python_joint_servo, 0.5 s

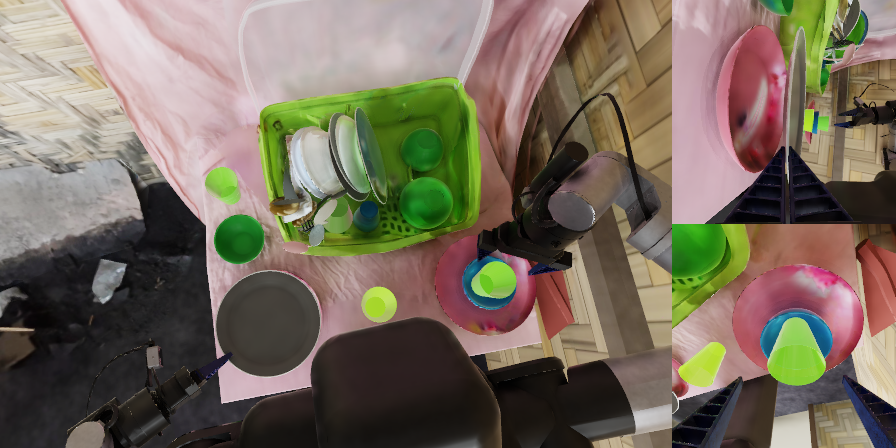R joints 1 -103 -6 -121 -112 84 -34, 212 -343 205, -14 13 -98, -45 -89 -6, 103. L joints 31 29 24 -96 118 88 109, 159 251 95, 45 -85 -27, 13 -24 96, 5. Camera 150 17 1076, 24 -5 -97, -22 -98 0
right.servo_j([0.015, -1.797, -0.113, -2.106, -1.954, 1.466, -0.598])
right.gripper.move(0.103)
left.servo_j([0.544, 0.514, 0.417, -1.671, 2.063, 1.540, 1.895])
left.gripper.move(0.005)

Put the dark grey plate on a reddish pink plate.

right.servo_j([-0.137, -1.777, 0.070, -2.077, -1.953, 1.508, -0.571])
left.servo_j([0.538, 0.500, 0.416, -1.619, 2.058, 1.544, 1.935])
left.gripper.move(0.000)
